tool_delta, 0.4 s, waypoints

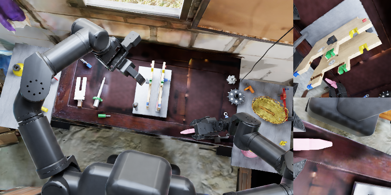R 232 1347 98, -49 87 -6, -16 -2 99, 45. L -43 1122 296, 41 87 -26, 67 -48 -56, 94. Camera 1376, 0 98 19, 100 0 0

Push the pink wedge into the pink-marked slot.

R500499500500500500455 L500500500500500500500
